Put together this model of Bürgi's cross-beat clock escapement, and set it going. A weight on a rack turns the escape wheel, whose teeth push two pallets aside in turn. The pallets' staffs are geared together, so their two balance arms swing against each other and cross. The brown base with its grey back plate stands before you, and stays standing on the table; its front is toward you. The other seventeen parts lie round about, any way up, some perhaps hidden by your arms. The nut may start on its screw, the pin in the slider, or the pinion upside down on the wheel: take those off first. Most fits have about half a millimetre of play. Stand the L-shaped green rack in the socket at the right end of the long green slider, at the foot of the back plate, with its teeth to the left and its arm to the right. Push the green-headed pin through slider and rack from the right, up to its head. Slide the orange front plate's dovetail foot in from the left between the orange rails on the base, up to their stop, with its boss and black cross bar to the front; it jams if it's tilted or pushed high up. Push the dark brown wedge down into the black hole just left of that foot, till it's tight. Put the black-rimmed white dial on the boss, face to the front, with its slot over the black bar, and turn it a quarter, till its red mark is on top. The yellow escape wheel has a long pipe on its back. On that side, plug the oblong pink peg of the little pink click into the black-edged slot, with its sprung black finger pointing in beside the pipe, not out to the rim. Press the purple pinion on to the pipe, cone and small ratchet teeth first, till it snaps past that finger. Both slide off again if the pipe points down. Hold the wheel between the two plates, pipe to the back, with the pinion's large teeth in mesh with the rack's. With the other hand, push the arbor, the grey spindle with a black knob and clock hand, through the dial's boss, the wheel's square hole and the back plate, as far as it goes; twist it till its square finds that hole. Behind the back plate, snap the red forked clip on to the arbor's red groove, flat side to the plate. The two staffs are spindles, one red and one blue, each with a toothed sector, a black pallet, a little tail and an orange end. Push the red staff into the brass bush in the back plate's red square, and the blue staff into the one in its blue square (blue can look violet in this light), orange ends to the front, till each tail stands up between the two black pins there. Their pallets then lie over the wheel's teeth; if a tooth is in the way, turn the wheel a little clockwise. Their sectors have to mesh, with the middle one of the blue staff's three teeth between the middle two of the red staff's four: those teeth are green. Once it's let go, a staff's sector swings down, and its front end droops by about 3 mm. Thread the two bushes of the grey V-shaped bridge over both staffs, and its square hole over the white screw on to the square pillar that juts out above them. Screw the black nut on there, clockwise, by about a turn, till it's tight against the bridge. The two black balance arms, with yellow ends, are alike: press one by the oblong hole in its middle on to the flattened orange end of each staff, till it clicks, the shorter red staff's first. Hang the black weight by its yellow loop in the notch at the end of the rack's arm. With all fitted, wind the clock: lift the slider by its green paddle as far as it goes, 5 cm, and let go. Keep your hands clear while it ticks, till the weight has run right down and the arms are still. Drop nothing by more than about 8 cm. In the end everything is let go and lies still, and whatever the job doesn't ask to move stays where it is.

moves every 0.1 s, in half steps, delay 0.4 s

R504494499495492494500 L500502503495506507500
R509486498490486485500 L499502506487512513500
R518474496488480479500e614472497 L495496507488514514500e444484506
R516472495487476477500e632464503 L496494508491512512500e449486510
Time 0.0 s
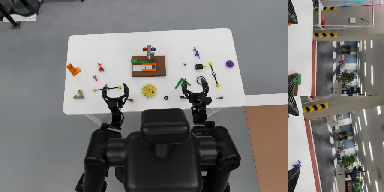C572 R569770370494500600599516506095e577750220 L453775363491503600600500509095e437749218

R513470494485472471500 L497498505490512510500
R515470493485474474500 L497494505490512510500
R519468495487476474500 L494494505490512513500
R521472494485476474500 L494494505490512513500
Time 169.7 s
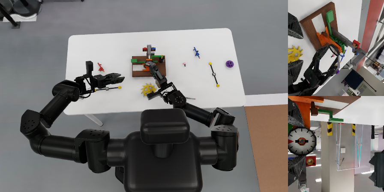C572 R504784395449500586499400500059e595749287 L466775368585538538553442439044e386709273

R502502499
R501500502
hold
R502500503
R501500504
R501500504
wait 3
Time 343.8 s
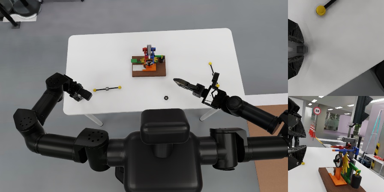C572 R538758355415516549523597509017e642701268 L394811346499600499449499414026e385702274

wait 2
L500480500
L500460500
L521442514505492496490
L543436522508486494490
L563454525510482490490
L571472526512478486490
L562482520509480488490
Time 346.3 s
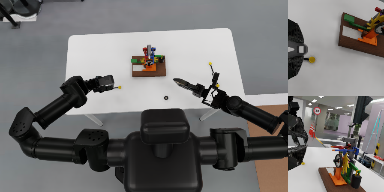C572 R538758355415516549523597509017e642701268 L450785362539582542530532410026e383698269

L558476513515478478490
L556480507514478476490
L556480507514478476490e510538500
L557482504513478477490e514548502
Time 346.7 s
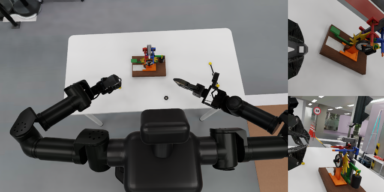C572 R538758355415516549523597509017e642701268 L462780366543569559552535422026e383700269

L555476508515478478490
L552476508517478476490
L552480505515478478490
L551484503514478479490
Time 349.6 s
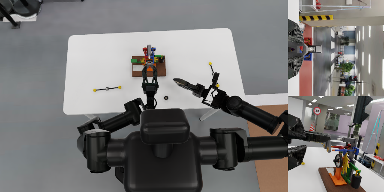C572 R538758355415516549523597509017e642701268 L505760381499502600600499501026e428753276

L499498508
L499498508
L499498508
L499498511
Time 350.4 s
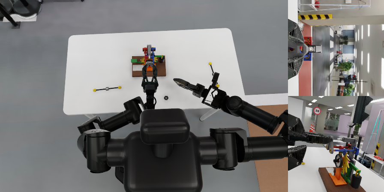C572 R538758355415516549523597509017e642701268 L505761383500501600600499500026e429753277

L499498508
L499498508
L499498508
L498500507
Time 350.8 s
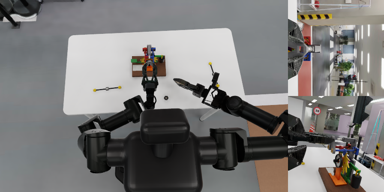C572 R538758355415516549523597509017e642701268 L505761385500501600600499500026e429753278

L498500504
hold
hold
L499498508
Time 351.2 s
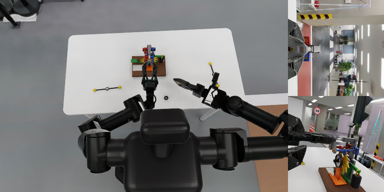C572 R538758355415516549523597509017e642701268 L504761386500501600600499500026e430753278

L498496514
L500496516
L501496512
L501498507
L499498506
L499498506
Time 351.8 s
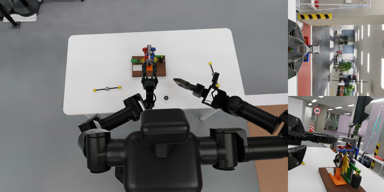C572 R538758355415516549523597509017e642701268 L504760388500501600600499500026e430753279

L499498506
L499498506
L499498506
L501498504
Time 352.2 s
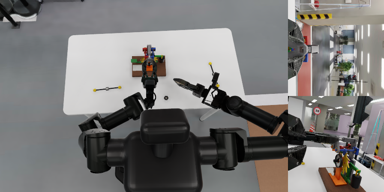C572 R538758355415516549523597509017e642701268 L504760390500501600600499500026e430753280

L501500504
L501500504
L501498504
L500496503
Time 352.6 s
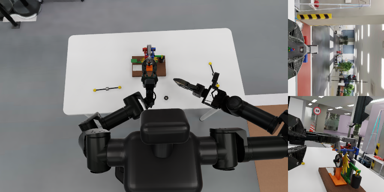C572 R538758355415516549523597509017e642701268 L504760390500501600600499500026e431753280

hold
hold
L499496508
L498496514497500500490
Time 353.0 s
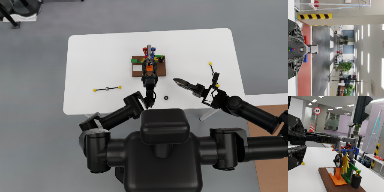C572 R538758355415516549523597509017e642701268 L504760391500501600600499500026e431753281

L498496514
L497498510
L498500507
L499500508
L497500510
L497502510
L497502510
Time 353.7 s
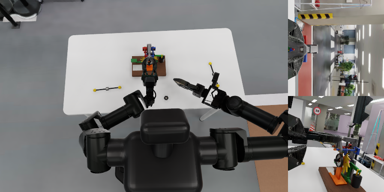C572 R538758355415516549523597509017e642701268 L504760392500502600600499500026e431752282

L497504510
L499504508
L499504506
L498506504
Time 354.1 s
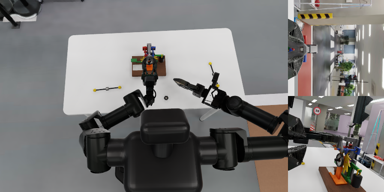C572 R538758355415516549523597509017e642701268 L504759393500502600600499500026e431752282

L498506504
L498506504
L498506504
L498506504
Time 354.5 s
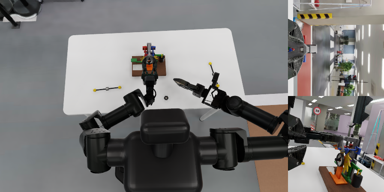C572 R538758355415516549523597509017e642701268 L504759394500501600600499500026e432752282

L498506504
L498506504
L498506504
L498506504
L498506504
L498506504
L498504507
L497504510
L497502512
L498502514
L497504510
L499506506
L498508504
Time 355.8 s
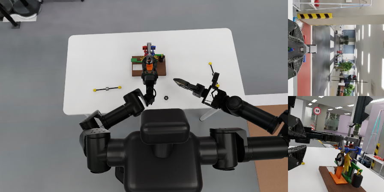C572 R538758355415516549523597509017e642701268 L504759395500501600600498500026e432752283

L498508504
L498506504
L498506504
L498508504
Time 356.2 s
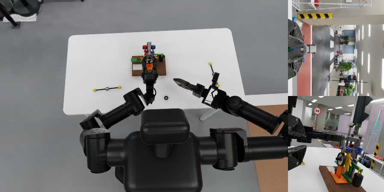C572 R538758355415516549523597509017e642701268 L504758395500501600600498500026e432752283

L498508504
L498508504
L498508504
L498508504
L498508504
L498508504
L498504504
L498502507
L498502507
L498504504
L498504504
L498504504
L498504504
L498504504
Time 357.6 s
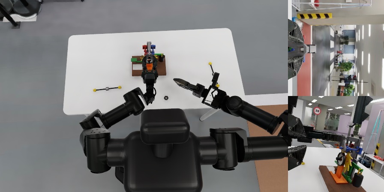C572 R538758355415516549523597509017e642701268 L504758396500501600600499500026e432752284

L498504504
L498504504
L498504504
L498504504
L498504504
L498504504
L498504504
L498502504
L498500507
L498500507
L498502504
L498502504
L498502504
L498502504
L498502504
L498502504
L498502504
L498502504
L498502504
L498502504
L498502504
L498502504
L498502501
L498504497
L498504494
L498506491
L498504491
L497504492
L498504494
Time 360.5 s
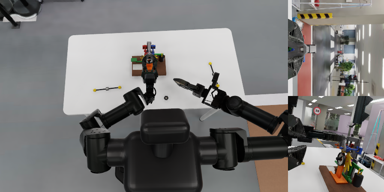C572 R538758355415516549523597509017e642701268 L504758396500502600600499500026e432752283

L498504494
L498502494
L498502494
L498502494
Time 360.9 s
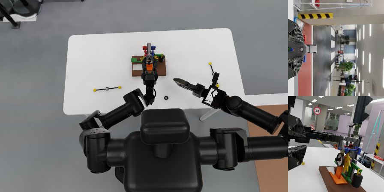C572 R538758355415516549523597509017e642701268 L504759394500502600600499500026e431752282

L498502494
L496502495
L496500495
L496500495
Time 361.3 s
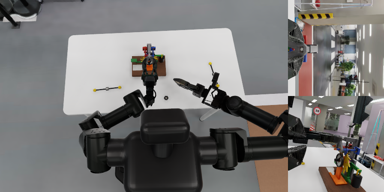C572 R538758355415516549523597509017e642701268 L504760392500502600600499500026e431752282

L496500495
hold
hold
hold
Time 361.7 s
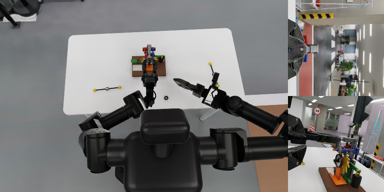C572 R538758355415516549523597509017e642701268 L504760391501503600600499499026e431752281

hold
L500498500
L501498502
L501498504
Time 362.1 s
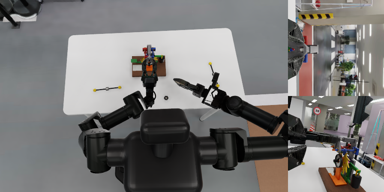C572 R538758355415516549523597509017e642701268 L504760391500502600600499500026e430752281

L501498507
L499498506
L500500503
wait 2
L501500507
L500502510500500503490
L501502507
L501502507
L501502507
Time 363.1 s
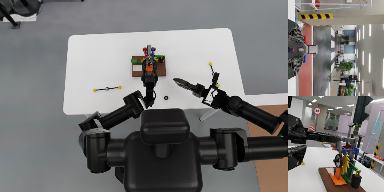C572 R538758355415516549523597509017e642701268 L504760392500502600600499500026e431752281

L501500507
L501500507
L499500506
hold
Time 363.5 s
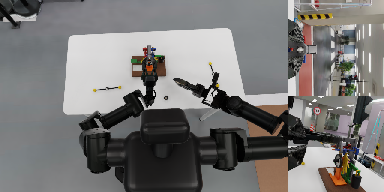C572 R538758355415516549523597509017e642701268 L504760393500502600600500500026e431752282

hold
hold
hold
L501500504
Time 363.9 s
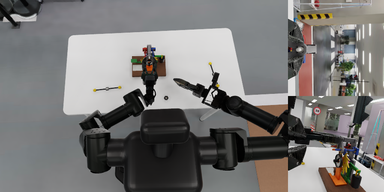C572 R538758355415516549523597509017e642701268 L504760394500502600600500500026e431752283

L499502506
L498502507
L498502507
L499502506
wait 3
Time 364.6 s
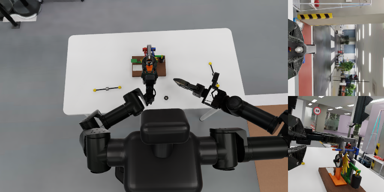C572 R538758355415516549523597509017e642701268 L504760395501502600600500499026e432752283

L498500501500500500514
L498500501500500500507
hold
hold
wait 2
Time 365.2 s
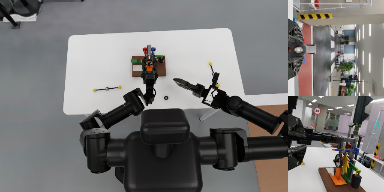C572 R538758355415516549523597509017e642701268 L504760396500502600600500500032e432752283

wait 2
R503498508506494495500 L502500473
R507496515514490489500 L500500449
R510492523516490488500 L504502433
R506492518513492490500 L504500431500502503500
R506492518513492490500 L504498446503514513500
R505494516513490490500 L504498463506522521500
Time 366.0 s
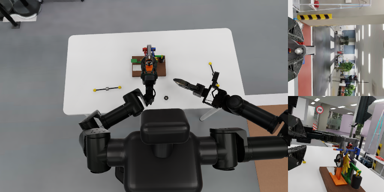C572 R539758356413517547527595515017e642701269 L504760391500502600600500500032e430752281

R508492519514492492500 L501496479509524524500
R506490518514492492500 L504494486509528524500
R505492516513490490500 L500494490508528527500
R506492518514490489500 L501494489508526527500
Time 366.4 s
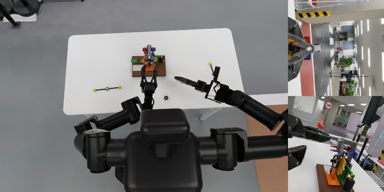C572 R540757359412521542533591525017e641702271 L504760380508500600599509492032e422750277

R506490518514492489500 L504494489509526524500e456466496
R506490518513492490500 L504496489507528522500e458464495
R506492518514490492500 L500496490506528523500
R505492519514490492500 L503492490506528523500
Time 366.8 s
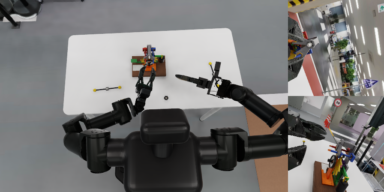C572 R542756362411524538538585536017e641703273 L505760378529498596592528473032e410742277

R504492518513490490500 L506494488505528522500
R505490516514490489500 L506496488505530522500
R506490518514492492500 L504498489505530522500
R506492518514492492500 L503498490505530522500
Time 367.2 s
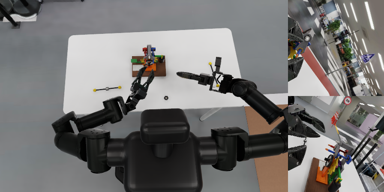C572 R543755364410527534541578547017e640704275 L506760375549502587578544455032e402734277

R505494516513492490500 L503502490505528522500
R505492516513492490500 L503502490503528523500
R505490516514490489500 L504504489500530523500
R505490519514488489500 L504502492502528522500
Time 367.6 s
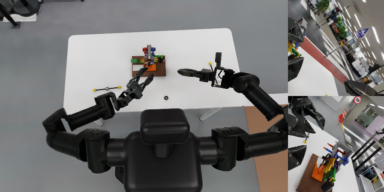C572 R545754367410531531543570557017e639704277 L507760372567510573557556440032e396726278

R501492514509492495500 L504506492500528523500
R499494508 L507506489500530523500
L507504492500528523500
L508508491497526522500
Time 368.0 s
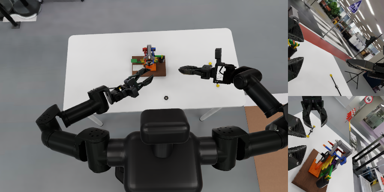C572 R546753370411536527544560567017e638705280 L509762368579522557532564430032e393720281

L511508489497528522500
L511510489496528524500
L513510490496526524500
L514512489497526525500e524506534
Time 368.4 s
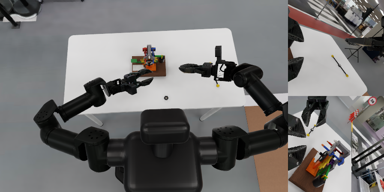C572 R546752371410536527544559568017e638705281 L510765365585538538505565424032e394717285

L514516489495524527500e527508537
L515512490494522525500
L517514489495522527500
L520520487497522528500
